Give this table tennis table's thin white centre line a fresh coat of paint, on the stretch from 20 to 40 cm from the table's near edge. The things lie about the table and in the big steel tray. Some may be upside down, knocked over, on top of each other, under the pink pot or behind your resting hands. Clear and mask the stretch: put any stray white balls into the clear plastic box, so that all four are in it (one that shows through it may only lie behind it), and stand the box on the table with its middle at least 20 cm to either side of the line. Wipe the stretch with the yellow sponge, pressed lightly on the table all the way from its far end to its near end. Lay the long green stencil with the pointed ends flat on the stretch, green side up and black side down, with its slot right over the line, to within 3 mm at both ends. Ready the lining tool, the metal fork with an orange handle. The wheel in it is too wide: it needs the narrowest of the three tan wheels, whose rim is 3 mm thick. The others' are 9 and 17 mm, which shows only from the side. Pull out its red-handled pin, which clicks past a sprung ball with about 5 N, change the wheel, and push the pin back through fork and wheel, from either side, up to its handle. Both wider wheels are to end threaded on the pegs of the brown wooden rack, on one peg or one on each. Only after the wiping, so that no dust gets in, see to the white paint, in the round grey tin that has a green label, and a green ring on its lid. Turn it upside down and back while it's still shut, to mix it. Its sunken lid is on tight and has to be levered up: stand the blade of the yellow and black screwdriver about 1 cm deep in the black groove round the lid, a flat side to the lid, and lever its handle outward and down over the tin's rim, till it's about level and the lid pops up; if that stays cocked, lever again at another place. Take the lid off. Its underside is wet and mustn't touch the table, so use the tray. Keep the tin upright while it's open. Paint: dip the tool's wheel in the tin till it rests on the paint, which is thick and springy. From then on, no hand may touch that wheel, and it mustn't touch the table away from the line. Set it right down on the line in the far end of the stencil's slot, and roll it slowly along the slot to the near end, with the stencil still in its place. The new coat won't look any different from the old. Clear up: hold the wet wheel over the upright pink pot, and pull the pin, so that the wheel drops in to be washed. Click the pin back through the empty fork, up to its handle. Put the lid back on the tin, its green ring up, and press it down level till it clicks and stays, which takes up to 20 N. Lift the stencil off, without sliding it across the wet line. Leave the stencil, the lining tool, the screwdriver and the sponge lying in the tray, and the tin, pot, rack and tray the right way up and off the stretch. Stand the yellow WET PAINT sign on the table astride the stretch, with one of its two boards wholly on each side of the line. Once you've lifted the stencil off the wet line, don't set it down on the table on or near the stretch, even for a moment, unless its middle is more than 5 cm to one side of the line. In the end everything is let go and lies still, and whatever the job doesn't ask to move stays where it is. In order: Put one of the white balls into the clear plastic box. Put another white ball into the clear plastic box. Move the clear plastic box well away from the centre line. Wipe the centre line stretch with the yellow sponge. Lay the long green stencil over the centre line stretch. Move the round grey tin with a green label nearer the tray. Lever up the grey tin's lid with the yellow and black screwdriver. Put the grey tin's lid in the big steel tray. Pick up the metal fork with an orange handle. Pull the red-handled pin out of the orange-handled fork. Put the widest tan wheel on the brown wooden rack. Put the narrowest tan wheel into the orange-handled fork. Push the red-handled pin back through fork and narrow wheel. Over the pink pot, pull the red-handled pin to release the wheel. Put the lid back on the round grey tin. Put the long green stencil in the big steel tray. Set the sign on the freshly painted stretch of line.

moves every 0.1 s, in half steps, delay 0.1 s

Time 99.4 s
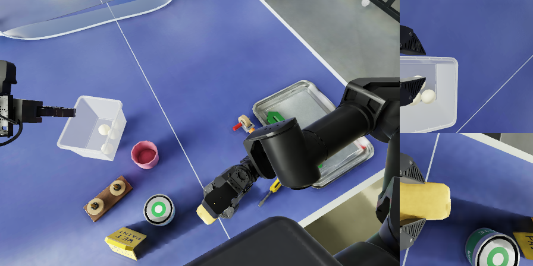C564 R512678275475594475435502576054e608599307 L396650341516586549598492483035e402591232

R558464596488526503500
R573472620486534502500
R576472619486534502500
R576474619487534501500
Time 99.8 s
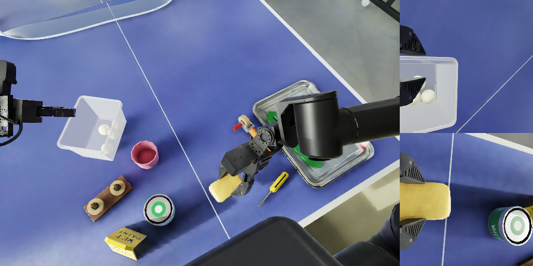C564 R525672293467590470449510586054e624588296 L396650341516586549598492483035e402591232

R576474615487534501500
R577476616488538501500
R580480615491540500500
R584486612495542498500
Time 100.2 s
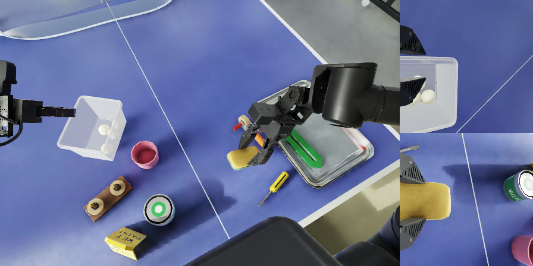C564 R538668312461587470469518593054e632582287 L396650341516586549598492483035e402591232

R585490608497546497500
R589496605500550496500
R591502604503552493500
R594510599507554490500e507480485
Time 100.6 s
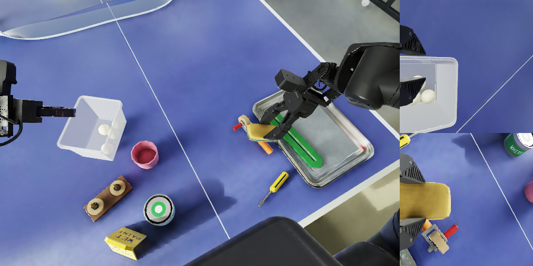C564 R557667336455588485506520598054e636579282 L396650341516586549598492483035e402591232

R594516594508556488500e504480491
R599524586507558484500
R597526583510560483500
R592524583512558483500
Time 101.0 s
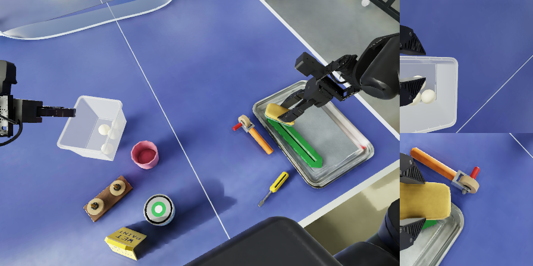C564 R576671355463593509547510588054e636577281 L396650341516586549598492483035e402591232

R592524583511556485500
R563544559507540490500
R541562536504526495500
R515564511501512498500
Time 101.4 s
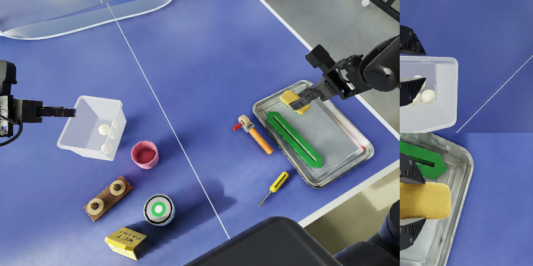C564 R590677367475594524570500571054e635579283 L396650341516586549598492483035e402591232

R510556498
R500530496498500499520
R502512496498500499520
R502502501500500500516
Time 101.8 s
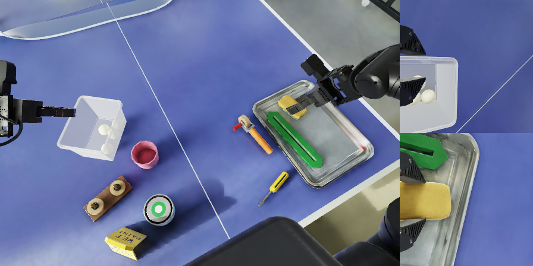C564 R591686368476594525573500569067e634581285 L396650341516586549598492483035e402591232

R502502501500500500506
hold
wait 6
R502476496
R505452494
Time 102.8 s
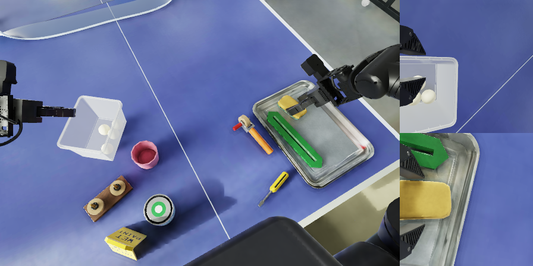C564 R591686367477594524573500569072e634580284 L396650341516586549598492483035e402591232

R502428481500502500500
R498422464499504497500
R490450430494510493500
R484478403491514491500
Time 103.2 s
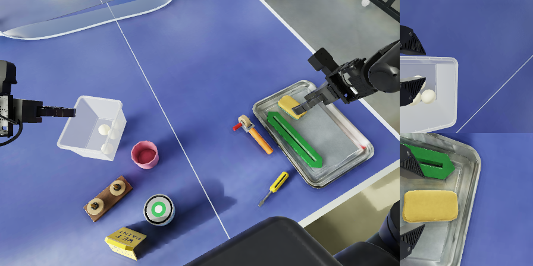C564 R592675361480595523575500566072e637577279 L396650341516586549598492483035e402591232

R479496385488512492500
R483500385489512491500
R486502399488512492500
R487502415490510493500
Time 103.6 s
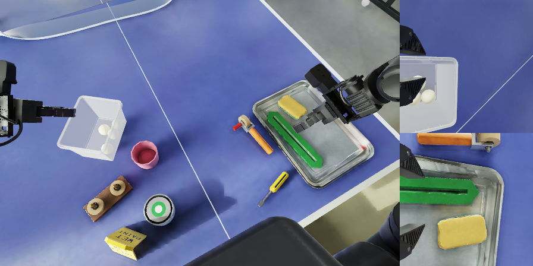C564 R588674337488598516582500557072e639573273 L396650341516586549598492483035e402591232

R496502455495504496500
R498500484
hold
hold
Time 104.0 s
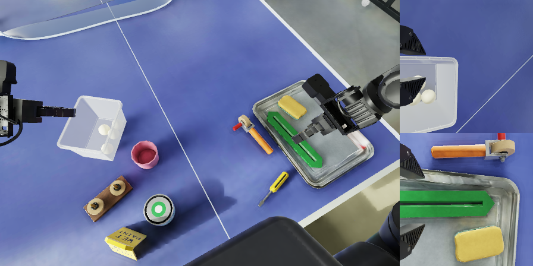C564 R587674331490598514583500556072e640572271 L396650341516586549598492483035e402591232

hold
R504518500
R508538501
R508556497
R506560496
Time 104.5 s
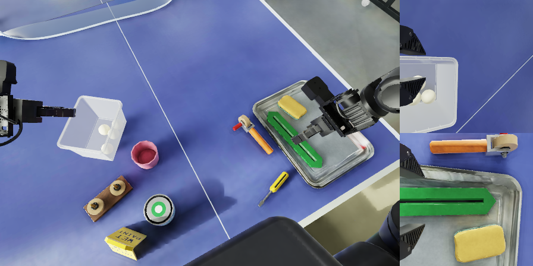C564 R589680332490598515583500556072e640573272 L396650341516586549598492483035e402591232

R502556496
R502548496
R499528497498500499469
R500510496498500499469
